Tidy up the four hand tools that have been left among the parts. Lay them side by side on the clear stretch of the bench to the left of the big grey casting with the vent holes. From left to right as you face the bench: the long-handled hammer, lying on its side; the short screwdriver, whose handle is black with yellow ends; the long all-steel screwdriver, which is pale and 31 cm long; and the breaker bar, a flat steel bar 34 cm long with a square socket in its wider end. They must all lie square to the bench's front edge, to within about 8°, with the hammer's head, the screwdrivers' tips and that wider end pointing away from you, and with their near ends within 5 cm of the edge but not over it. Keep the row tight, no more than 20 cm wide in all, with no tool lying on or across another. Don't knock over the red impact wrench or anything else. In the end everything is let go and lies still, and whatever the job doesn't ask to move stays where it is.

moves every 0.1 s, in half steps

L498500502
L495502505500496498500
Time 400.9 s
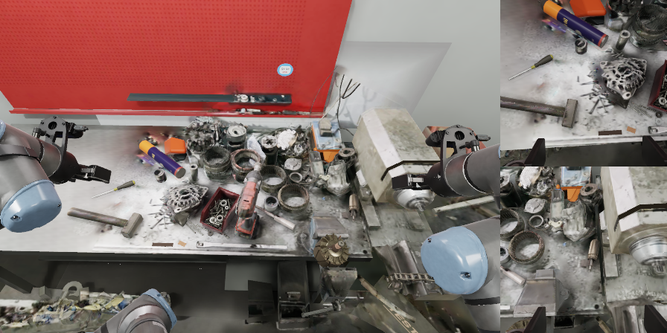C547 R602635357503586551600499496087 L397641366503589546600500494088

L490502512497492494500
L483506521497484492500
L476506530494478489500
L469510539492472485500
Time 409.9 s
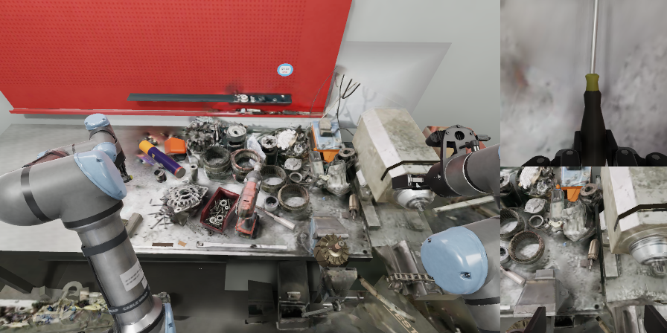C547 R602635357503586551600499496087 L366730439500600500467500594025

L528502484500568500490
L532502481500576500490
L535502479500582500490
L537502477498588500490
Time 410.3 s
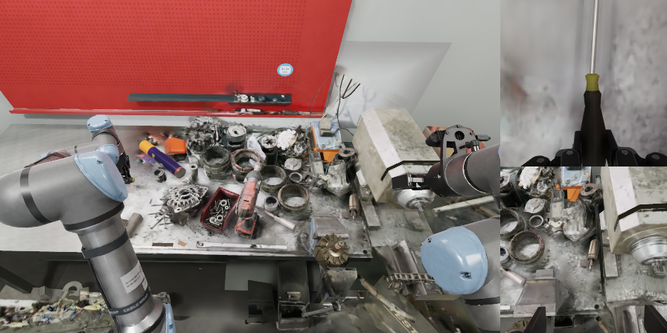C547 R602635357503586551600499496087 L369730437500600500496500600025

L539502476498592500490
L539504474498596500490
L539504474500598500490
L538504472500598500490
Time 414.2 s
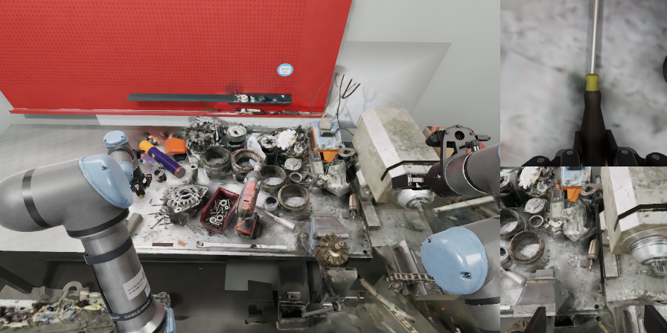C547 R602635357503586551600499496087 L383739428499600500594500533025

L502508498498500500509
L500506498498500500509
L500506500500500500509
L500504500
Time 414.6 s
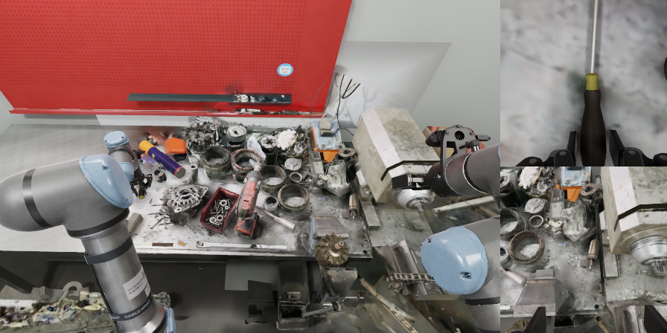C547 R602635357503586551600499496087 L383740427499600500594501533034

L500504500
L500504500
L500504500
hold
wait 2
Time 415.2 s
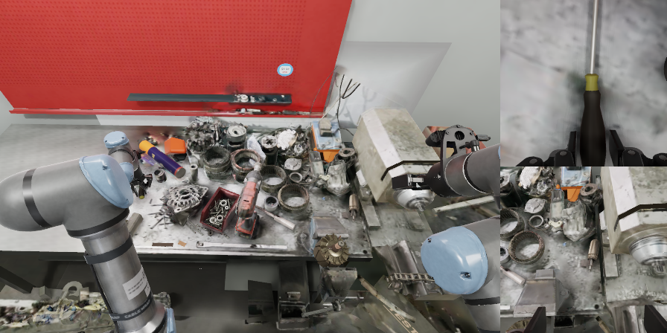C547 R602635357503586551600499496087 L383740427499600500594500533033

hold
L500490500
L500476500
L500464500
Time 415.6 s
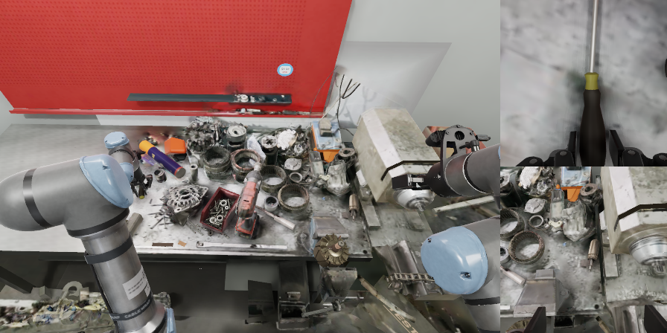C547 R602635357503586551600499496087 L383740427500600500594500533033

L498452500
L498452502
L498450502500500500529
L498448502500500500529
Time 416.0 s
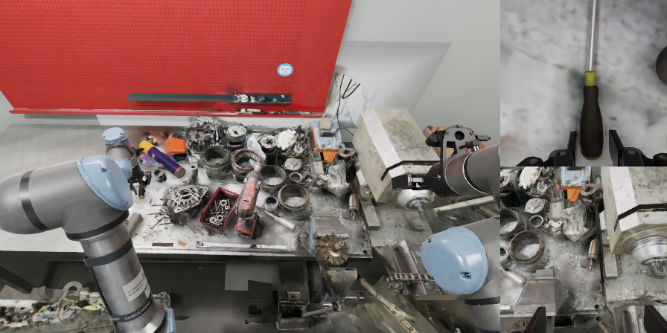C547 R602635357503586551600499496087 L383735427500600500594500533034

L498452502500500500529
L498462502500500500528
L498474502500500500514
L498482500
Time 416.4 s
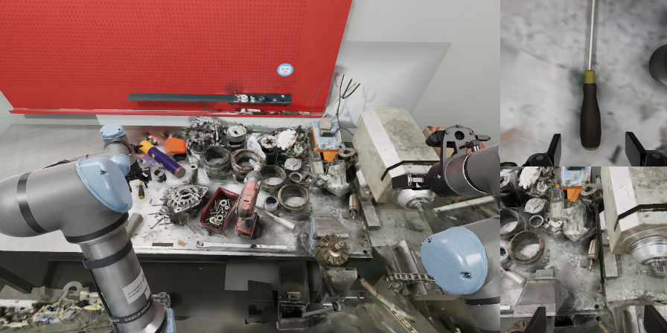C547 R602635357503586551600499496087 L383731427500600499594500533062

L498488500
L498490500
L498492502
L498492502
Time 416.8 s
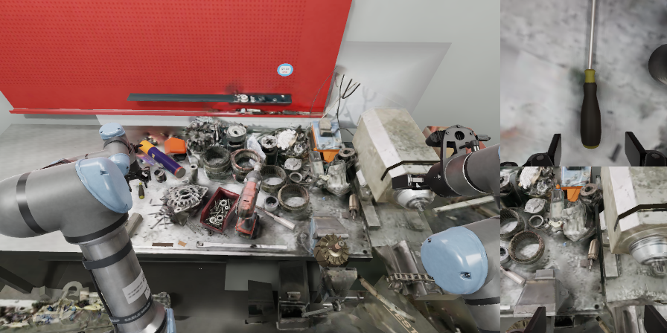C547 R602635357503586551600499496087 L383730427500600499594500533062

L498494502
L500494502
L500496502
L500496502
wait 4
L495496495502496500500
L483496480500484500500
L464496459500464500500
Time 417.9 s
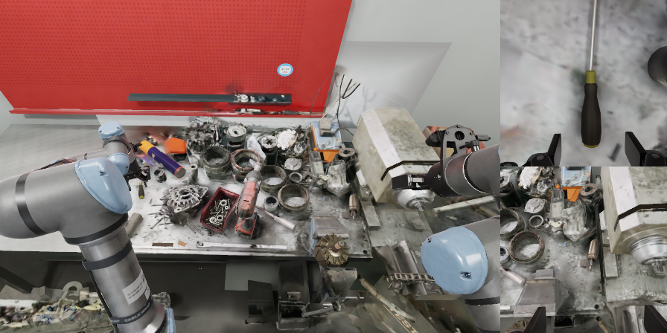C547 R602635357503586551600499496087 L382729427500600500594500535062

L444498433500442500500
L429498409500422500500
L419498386500406500500
L415498373500394500500
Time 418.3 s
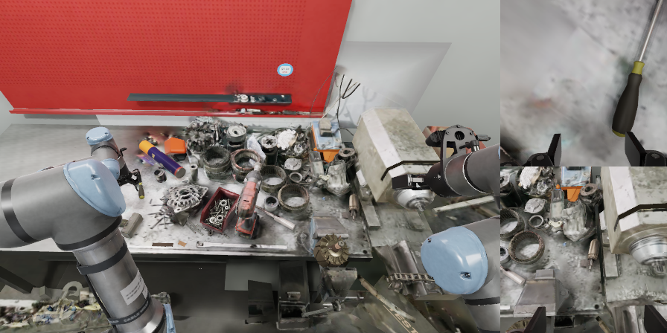C547 R602635357503586551600499496087 L375729417500600500580500560062

L418500364500390500500
L426502363500390500500
L437504372500398500500
L450506388500412500500
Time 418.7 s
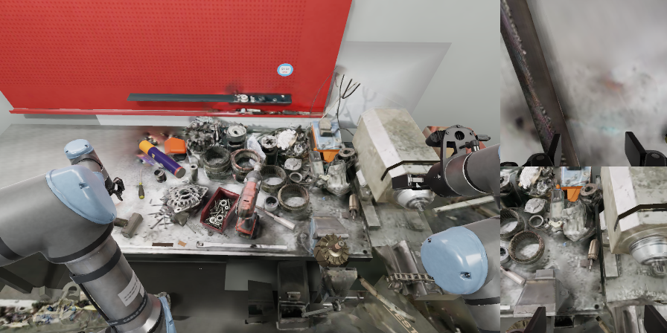C547 R602635357503586551600499496087 L365728402500600500546500589062

L466506414500434500500
L478506443500456500500
L489504465500474500500
L494504483500486500500
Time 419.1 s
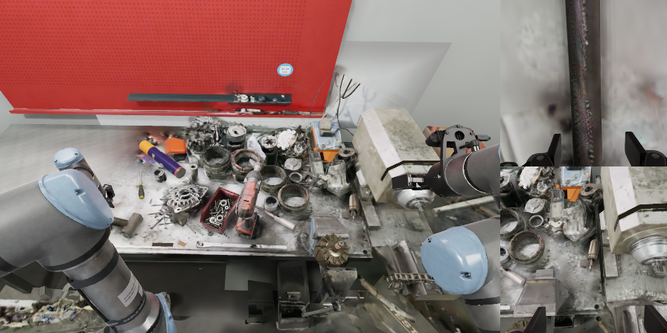C547 R602635357503586551600499496087 L362729394500600500525500597062

L497504490500494500500
L499502494
L499502496
L499502496
L500504498
L500504498
L502504498
L502504498
L502504498
hold
L500514498
L500526498
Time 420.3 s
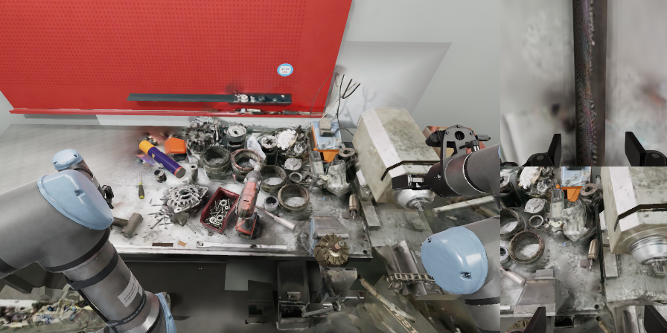C547 R602635357503586551600499496087 L362729393499600500523500597062

L500538500
L500546500
L500550500
L500550500
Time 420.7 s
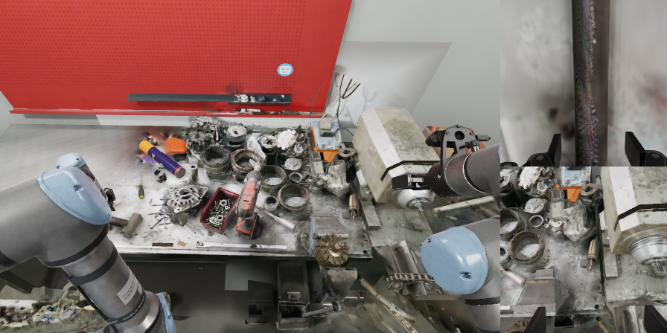C547 R602635357503586551600499496087 L362734393499600500523500597062

L500544500
L500538498
L500530498
L502524498
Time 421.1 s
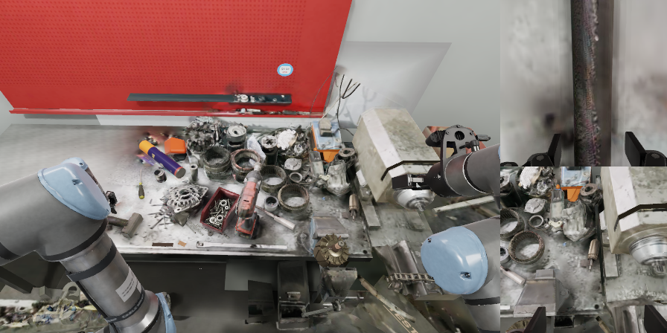C547 R602635357503586551600499496087 L362738393499600500523500597062

L500518498
L500514500
L500508500500500498460
L500506500500500498460
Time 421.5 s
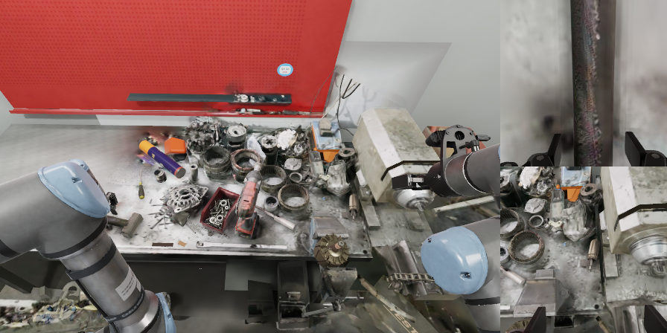C547 R602635357503586551600499496087 L362740393500600500523500597062

L500504500500500498460
hold
L500502500498500500460
L500502500498500500463
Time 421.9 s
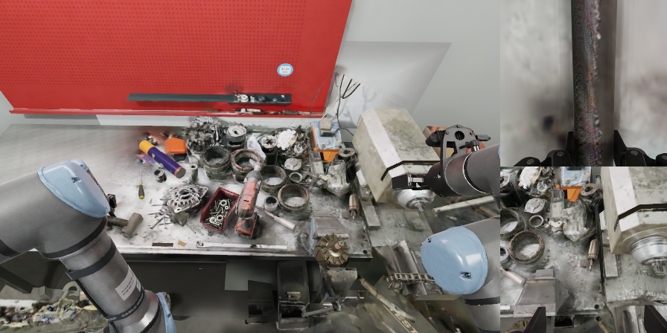C547 R602635357503586551600499496087 L362740393500600500523500597037

L500502500498500500463
L500502500498500500463
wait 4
L500490500
L500478500
L500466500
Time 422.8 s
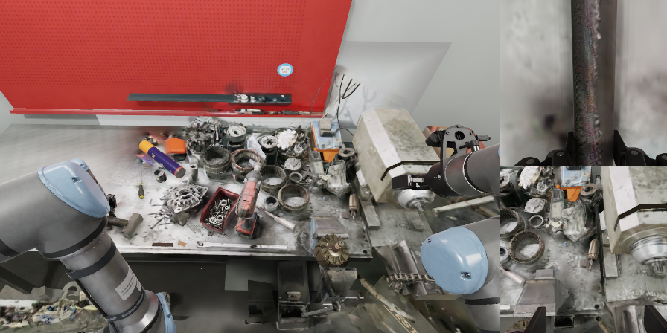C547 R602635357503586551600499496087 L362740393500600499523501597037

L498454502
L499448504
L498446502
L498446502
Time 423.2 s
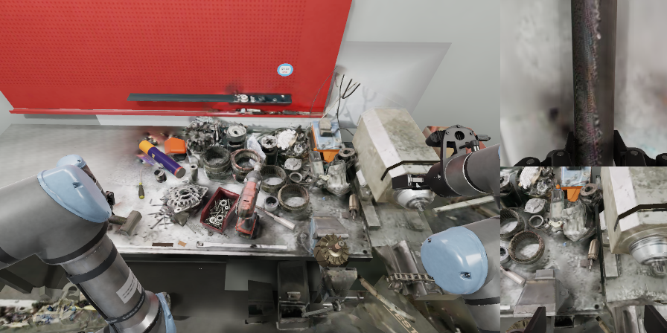C547 R602635357503586551600499496087 L362734392500600499523501597037

L499456504
L499468504
L497480505
L499488504
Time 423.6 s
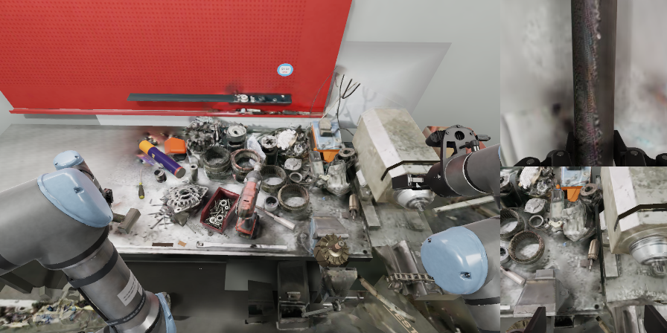C547 R602635357503586551600499496087 L362731392500600499523501597037

L499492504
L499494504
L499494504
L499494504
L498494502
L498496502
